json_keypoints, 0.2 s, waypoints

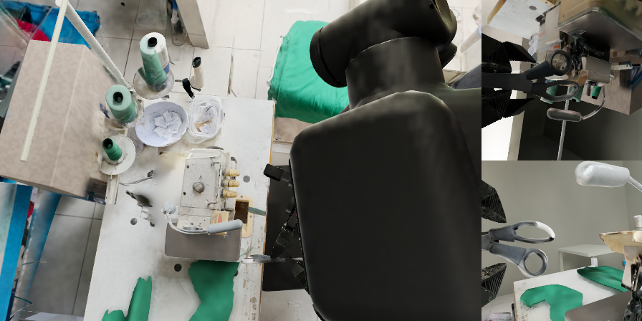R 110 74 238, 54 84 -6, -12 1 -99, 54. L 71 81 244, 57 -82 -8, 14 0 99, 22. Camera 188 -2 1012, -1 -22 -98, -100 6 0
{"right": {"points": [45.3, -27.4, 244.7, 114.0, 73.3, 274.7, 105.2, 74.0, 201.3]}, "left": {"points": [2.9, 179.4, 253.0, 73.9, 81.0, 264.7, 68.0, 80.9, 222.7]}}

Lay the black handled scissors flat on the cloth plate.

{"right": {"points": [45.3, -27.4, 244.9, 114.1, 73.3, 276.3, 105.2, 74.1, 200.5]}, "left": {"points": [2.9, 179.4, 252.9, 72.4, 81.1, 253.8, 69.6, 81.0, 233.9]}}
